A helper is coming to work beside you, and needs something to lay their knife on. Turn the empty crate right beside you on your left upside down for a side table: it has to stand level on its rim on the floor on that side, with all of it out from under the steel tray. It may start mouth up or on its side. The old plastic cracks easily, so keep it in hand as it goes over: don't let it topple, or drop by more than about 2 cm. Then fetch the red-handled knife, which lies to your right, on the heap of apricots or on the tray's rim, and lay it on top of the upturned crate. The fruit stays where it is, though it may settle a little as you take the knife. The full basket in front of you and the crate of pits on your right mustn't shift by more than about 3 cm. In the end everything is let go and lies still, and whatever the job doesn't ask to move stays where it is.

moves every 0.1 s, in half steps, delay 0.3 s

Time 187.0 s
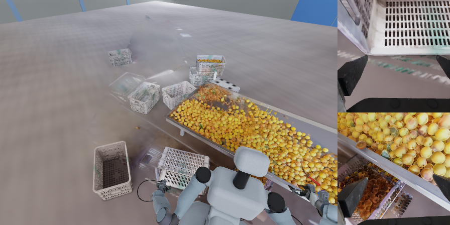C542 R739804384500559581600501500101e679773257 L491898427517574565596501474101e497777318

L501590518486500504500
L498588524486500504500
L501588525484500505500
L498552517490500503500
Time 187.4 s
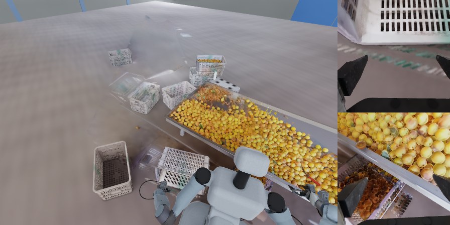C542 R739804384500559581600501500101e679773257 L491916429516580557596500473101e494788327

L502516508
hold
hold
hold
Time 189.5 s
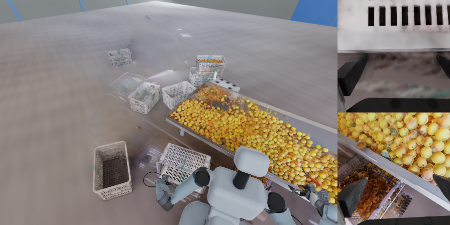C542 R739804384500559581600501500101e679773257 L495941455520585548592500462102e494811359

L522498566502516499500
L524498565502516499500
L525498562502514499500
L528498565502514499500
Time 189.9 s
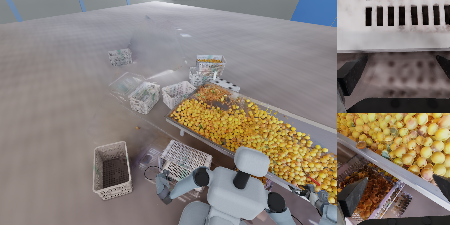C542 R739804384500559581600501500101e679773257 L498941467525586545588500452102e493813370

L531498565502514499500
L500500500500500500500
L500500500500500500500
L496518465494504501500
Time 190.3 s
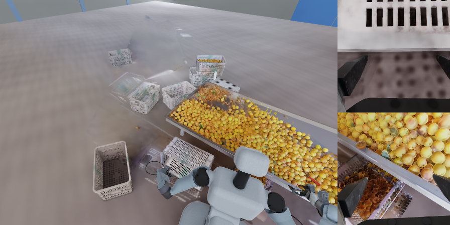C542 R739804384500559581600501500101e679773257 L502940477529585544583500444102e494815379

L507502505
hold
hold
hold
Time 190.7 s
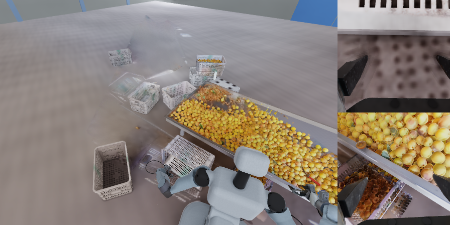C542 R739804384500559581600501500101e679773257 L502941478530585543582500443102e495815382

L493496525505502497500
L487492549509504492500
L486494552509502492500
L491500540509500495500
L502504527
L510506522
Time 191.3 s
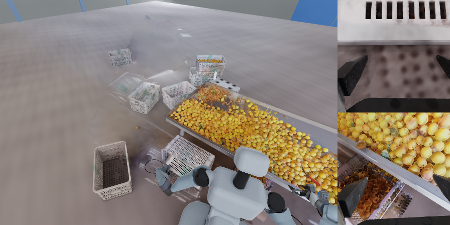C542 R739804384500559581600501500101e679773257 L502940484534582546581500441102e496816386

L515498526501504497500
L520494530502506496500
L518494531502506499500
L515494530503508501500
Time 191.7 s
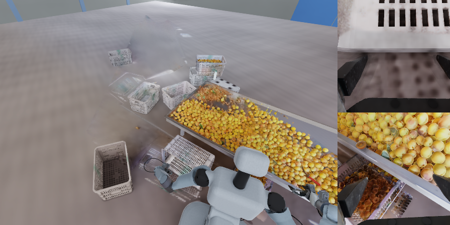C542 R739804384500559581600501500101e679773257 L501940489535581547580500440102e499818392

L516494532502508499500
L516494532502508499500
L510496522
L506496510
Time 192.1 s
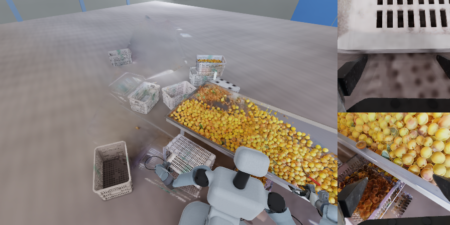C542 R739804384500559581600501500101e679773257 L504940494538581545577500436102e502818398

L502498503
hold
hold
hold
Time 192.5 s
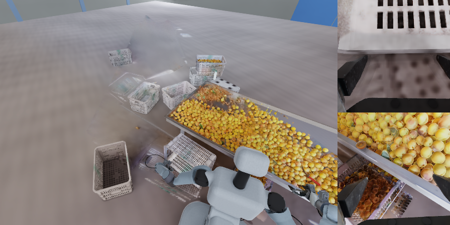C542 R739804384500559581600501500101e679773257 L505940497539580545575500434102e503818402

hold
L488482484500500500460
L471466466500500500460
L472450461516504512460
L486442464532508523476
L520432451538514526488
L530420448539516528500
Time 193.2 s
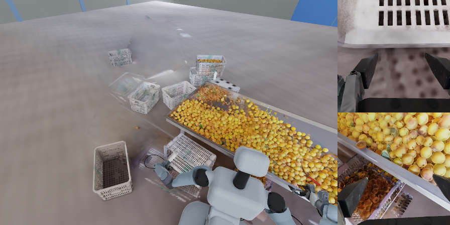C542 R739804384500559581600501500101e679773257 L502935494538580547575503434067e498815395

L543412443538516526500
L546410441540514525500
L549406441540514525500
L549408441538512526500
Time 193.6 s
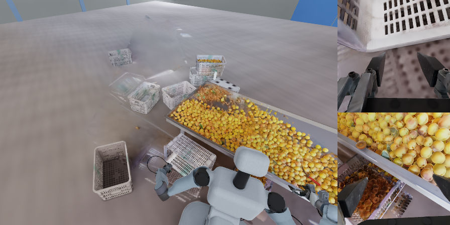C542 R739804384500559581600501500101e679773257 L502921487527571565566536434050e488806371

L549406453540512525500
L547410457538512526500
L544410460538510526500
L545408462537510525500
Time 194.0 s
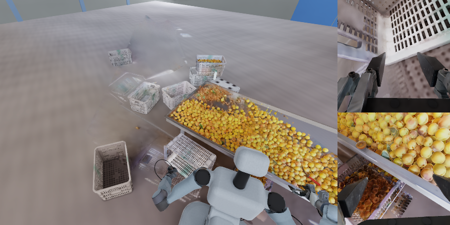C542 R739804384500559581600501500101e679773257 L511902477521553582549567444050e485797352

L549410465537510525500e504472463
L550408466536510526500e503474470
L555408468536512526500
L555406471537510525500
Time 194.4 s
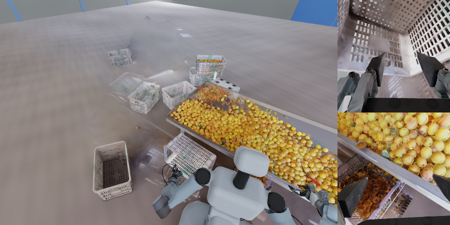C542 R739804384500559581600501500101e679773257 L519883471520532593530588463050e488792341

L557406474537510525500
L558406476536510526500
L533446485520504514500
L508484493
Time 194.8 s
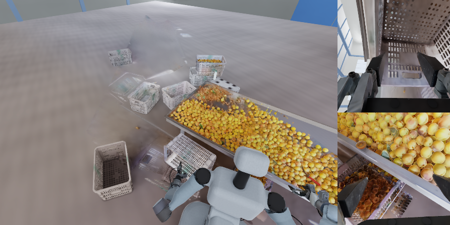C542 R739804384500559581600501500101e679773257 L530863466524509597509599488050e489789335

L498502497
L496502498
L496502498
L496502498
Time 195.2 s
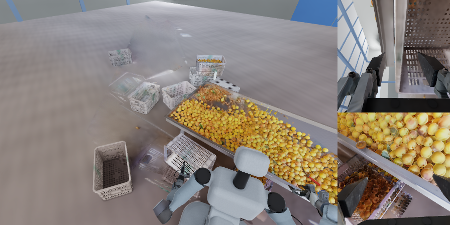C542 R739804384500559581600501500101e679773257 L536853464527500596501600500050e490788333

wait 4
L507498528
L514498556
L519492568
L517494562
L517498553
L518498550
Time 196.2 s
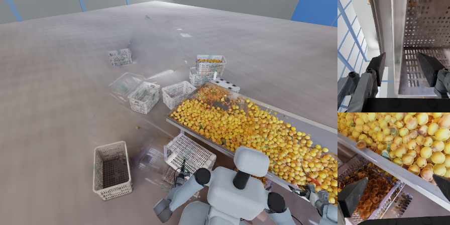C542 R739804384500559581600501500101e679773257 L537854470526501597500600499050e490791336

L514498545
L513496539
L509498523
L505498509
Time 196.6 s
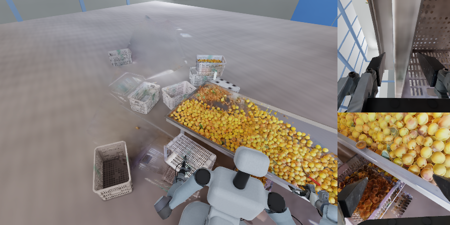C542 R739804384500559581600501500101e679773257 L540853480526500597501600500050e490797342

hold
hold
hold
L501500502500502500460
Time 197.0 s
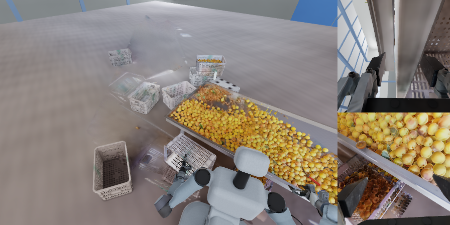C542 R739804384500559581600501500101e679773257 L541853484526500597501600500050e490799344

L501500502500502500460
L501498502501500502460
L501498502501500502479
L500502500500500500485
L500502500500500500485
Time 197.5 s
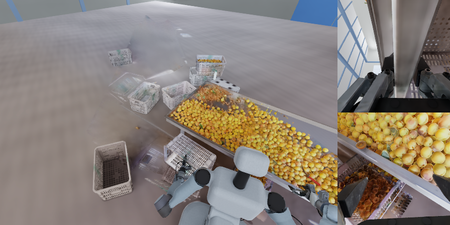C542 R739804384500559581600501500101e679773257 L542853484527500596500600500018e490799345

L500502500500500500485
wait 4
L493506488509500495490
L485512479517500490490
L474514467519500489484
L467518459515498489481
L458522448510496490480
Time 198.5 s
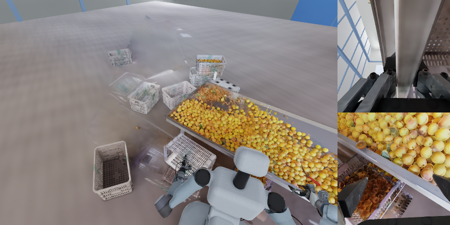C542 R739804384500559581600501500101e679773257 L541852483527494596503600505018e491800344

L453524444507494489479
L451528440503494489479
L451532440499494491490
L451536443493494492490
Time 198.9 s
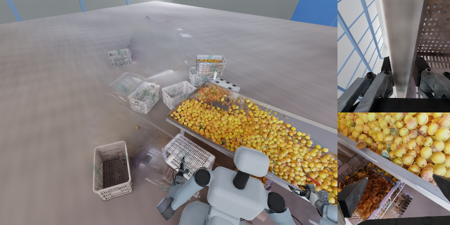C542 R739804384500559581600501500101e679773257 L535851476524478595512597519022e495804342

L451538443491496492480
L450540441487496494482
L451542443483496494484
L452542445480496493486
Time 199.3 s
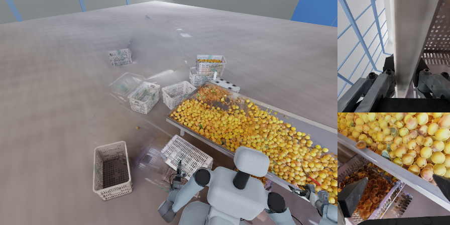C542 R739804384500559581600501500101e679773257 L526852466519473594520595523017e496802337

L452542445483496494487
L448544442480496493485
L445548442478494490483
L443550443475494489481
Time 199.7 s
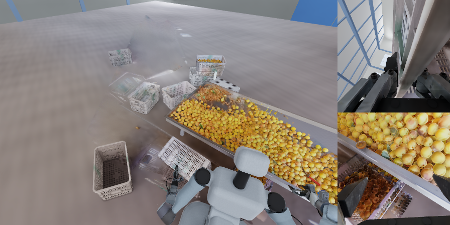C542 R739804384500559581600501500101e679773257 L517855457516478596525595518016e495796333

L444552444475494489478
L446556443475494489476
L451556443475496489473
L453560444476496486470
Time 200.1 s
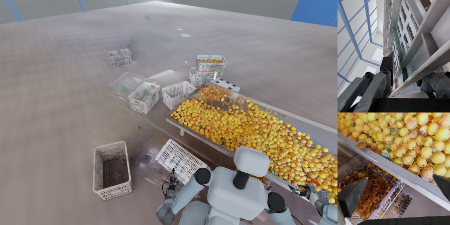C542 R739804384500559581600501500101e679773257 L508859448512486598533594509026e494790329

L458562444476494482467
L462566443476494479464
L469568442477494476462
L471572443477494476460
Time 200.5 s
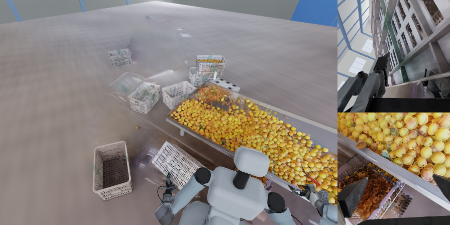C542 R739804384500559581600501500101e679773257 L498866440507496600543590501038e493785327

L477572444477496476460e486494515
L483574447480498474460e484504523
L491574452486500471460
L494578457487498470460
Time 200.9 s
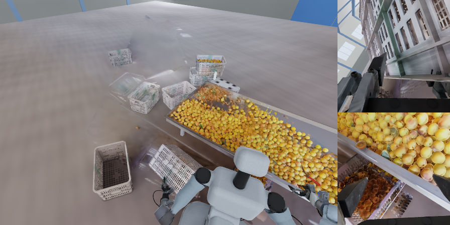C542 R739804384500559581600501500101e679773257 L490875432500505600558582496048e492784327

L495578464487498470460
L507552475492502482460e434512622
L514528487492510493460e459502577
L521518488494508497460e497500506
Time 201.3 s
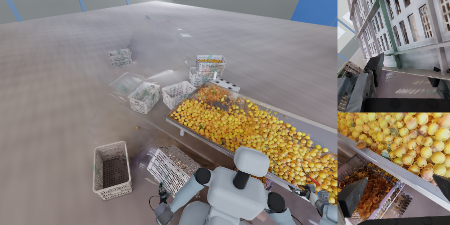C542 R739804384500559581600501500101e679773257 L484886424496511599573568495054e490787332

L522512490496506498460e507500484
L517508493
L513506495e503498489
L513504495e505498488
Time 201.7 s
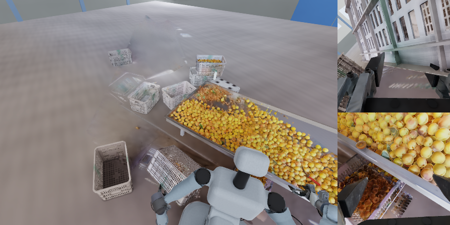C542 R739804384500559581600501500101e679773257 L483891423497514599576565493053e482788347

L511504496e505498488
L510504497e505498488
L508502498e505498488
Le505498488
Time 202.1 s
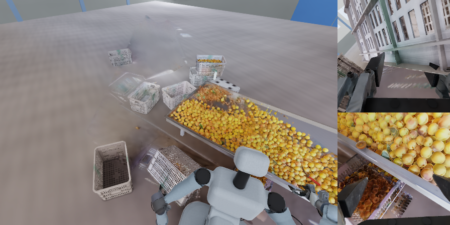C542 R739804384500559581600501500101e679773257 L484891422498514599576565492053e482788347

hold
hold
hold
hold
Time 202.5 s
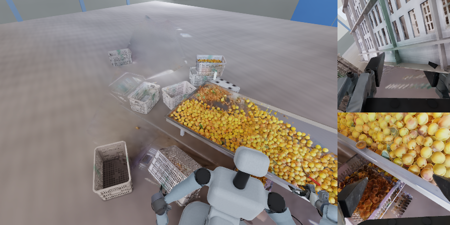C542 R739804384500559581600501500101e679773257 L486892422500515599576564491053e482788347

hold
L494520510499498498528
L490540519497498499528
L499546531498502501526
L500540532500502500509e504542574
L509536532e509538555
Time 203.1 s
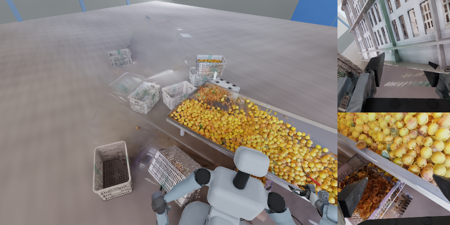C542 R739804384500559581600501500101e679773257 L485895422499517599577563490061e482790351

L518532538
L521530541
L521528541503502501500
L521528543e523528484
